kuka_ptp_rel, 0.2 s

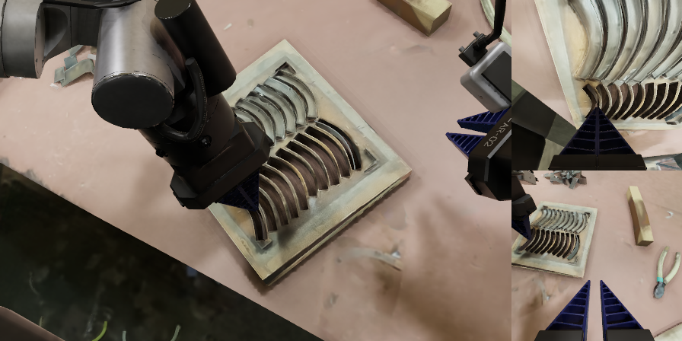R joints 85 -136 -100 -92 -137 55 -142, 460 -157 123, 23 67 -70, 95 -32 0, 18. L joints 57 162 71 -105 132 56 -27, 318 44 37, -12 -21 -97, 88 -47 0, 2. Camera 203 -162 698, 22 31 -93, 41 -89 -20

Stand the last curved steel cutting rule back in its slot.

R: GRIP(18.0)
L: PTP_REL {A1 0.03, A2 0.02, A3 -0.03, A4 -0.06, A5 -0.05, A6 -0.12, A7 -0.02}
L: GRIP(0.0)
